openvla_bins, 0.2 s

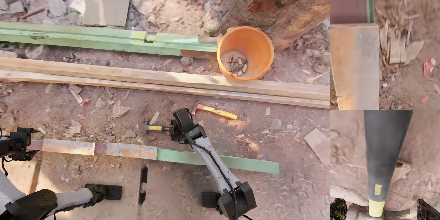R 42 103 829, -34 9 94, 2 100 -9, 56. L -576 139 711, 5 1 100, 5 -100 1, 86. Camera 914, -3 -19 -98

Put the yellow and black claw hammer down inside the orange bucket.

127 129 138 129 128 128 151 128 128 128 128 128 128 234
